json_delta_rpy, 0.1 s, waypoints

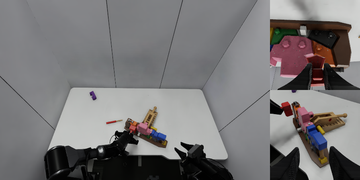R 133 -197 214, 71 55 -45, 61 -79 -1, 38. L 241 67 127, 65 -32 -69, 42 91 -3, 14. Camera -101 59 970, 63 -2 -77, 0 -100 2

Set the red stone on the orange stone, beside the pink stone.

{"right": {"position": {"x": -0.1, "y": -0.8, "z": 0.4}, "rotation": {"roll": 0.1, "pitch": -0.2, "yaw": 0.1}, "grip": 0.39}, "left": {"position": {"x": 1.1, "y": -4.5, "z": -10.5}, "rotation": {"roll": 1.6, "pitch": 0.0, "yaw": -1.2}, "grip": 0.00}}
